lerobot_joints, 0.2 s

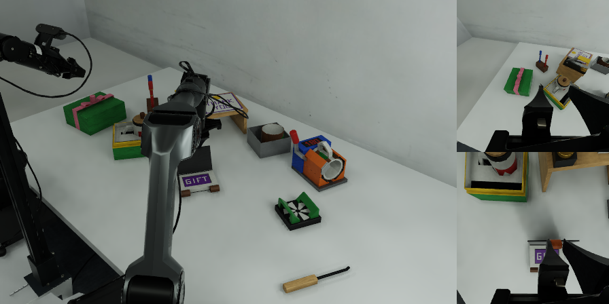R joints 37 127 -111 8 60 -23, 392 48 96, 17 30 -94, 86 -51 -1, 25. L joints 14 43 -43 0 38 0, 250 359 262, 80 21 -57, 24 -97 -2, 49. Camera -274 -748 738, 60 59 -54, 70 -71 -1
{"right_j1.pos": 36.9, "right_j2.pos": 126.9, "right_j3.pos": -111.4, "right_j4.pos": 8.4, "right_j5.pos": 60.0, "right_j6.pos": -23.1, "right_grip.pos": 25, "left_j1.pos": 14.1, "left_j2.pos": 43.1, "left_j3.pos": -42.5, "left_j4.pos": 0.2, "left_j5.pos": 37.6, "left_j6.pos": -0.3, "left_grip.pos": 49}

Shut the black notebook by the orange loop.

{"right_j1.pos": 36.9, "right_j2.pos": 126.9, "right_j3.pos": -111.6, "right_j4.pos": 8.4, "right_j5.pos": 60.2, "right_j6.pos": -23.0, "right_grip.pos": 20, "left_j1.pos": 14.1, "left_j2.pos": 43.1, "left_j3.pos": -42.5, "left_j4.pos": 0.2, "left_j5.pos": 37.6, "left_j6.pos": -0.3, "left_grip.pos": 50}
